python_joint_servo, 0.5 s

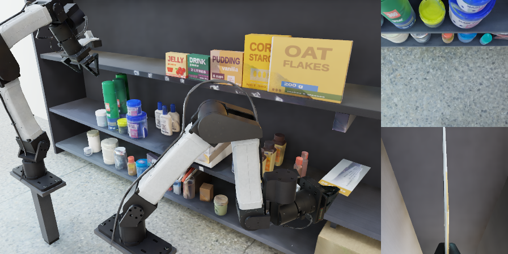R joints -53 129 47 85 -25 -87, 359 -596 109, 88 -48 5, -5 0 100, 2. L joints 13 78 98 -84 7 11, 275 273 311, 46 -2 -89, 0 -100 2, 98. Camera -376 -685 565, 74 55 -40, 60 -80 0
right.servo_j([-0.932, 2.252, 0.829, 1.477, -0.429, -1.522])
right.gripper.move(0.002)
left.servo_j([0.221, 1.354, 1.718, -1.472, 0.121, 0.193])
left.gripper.move(0.098)

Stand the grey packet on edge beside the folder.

right.servo_j([-0.924, 1.900, 0.723, 1.093, -0.431, -1.391])
right.gripper.move(0.000)
